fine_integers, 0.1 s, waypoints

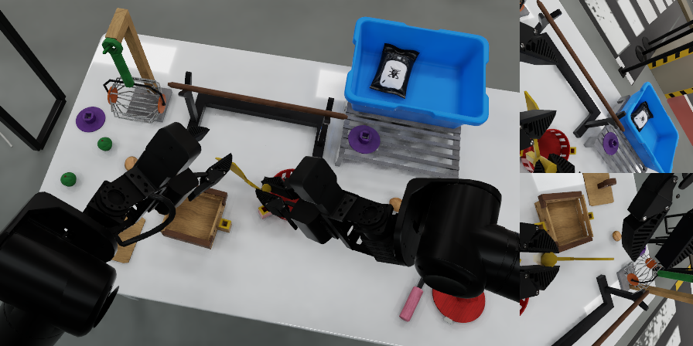R 399 60 210, 36 71 -61, 91 -42 5, 16. L 432 151 283, 75 -33 -57, -55 -79 -27, 50. Camera 142 22 896, 39 7 -92, 18 -98 0
39873,5963,21010,-20771,-13624,-10592,1587,43205,15087,28271,25596,-10104,14428,5032

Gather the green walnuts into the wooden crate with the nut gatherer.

39034,8396,18920,-20588,-14192,-10094,0,45573,19207,28975,26579,-9244,13935,5028
